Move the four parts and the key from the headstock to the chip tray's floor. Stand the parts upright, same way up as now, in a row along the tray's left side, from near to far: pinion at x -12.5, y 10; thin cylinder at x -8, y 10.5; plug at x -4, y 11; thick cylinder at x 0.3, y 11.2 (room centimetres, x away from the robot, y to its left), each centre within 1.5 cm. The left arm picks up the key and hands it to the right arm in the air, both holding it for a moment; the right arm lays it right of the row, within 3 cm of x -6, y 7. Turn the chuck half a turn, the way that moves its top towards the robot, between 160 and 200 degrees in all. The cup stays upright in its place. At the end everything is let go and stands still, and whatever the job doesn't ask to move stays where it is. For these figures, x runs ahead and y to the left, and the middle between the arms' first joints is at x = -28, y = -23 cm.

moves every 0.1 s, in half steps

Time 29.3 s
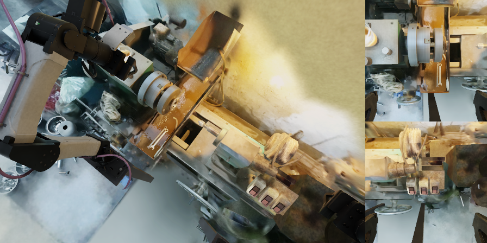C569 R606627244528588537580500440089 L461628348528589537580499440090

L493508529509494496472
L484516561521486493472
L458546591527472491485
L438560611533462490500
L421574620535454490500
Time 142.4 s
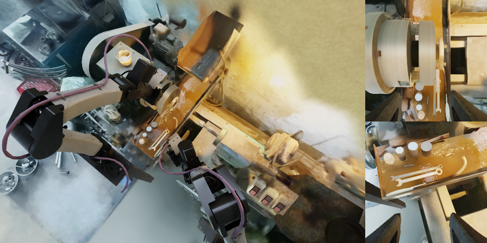C569 R497724304457571556579500561045 L480682352529587540580500440044

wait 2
L497504499
L497504497
L497504497
L498504496
L498504496
L498504496
L498504496
L498504496
L497504499
L497504499
L497502499
hold
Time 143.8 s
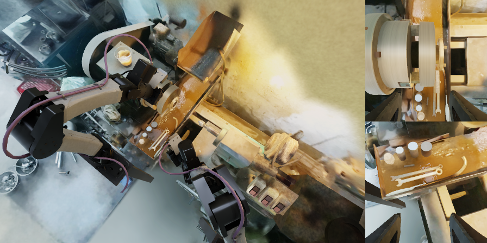C569 R497724304457571556579500561045 L480682352529587540580500441044

hold
hold
hold
hold
hold
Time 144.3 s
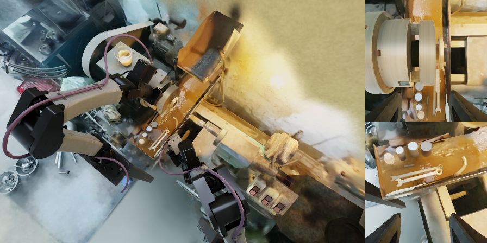C569 R497724304457571556579500561045 L480683352529587539580500441044

done
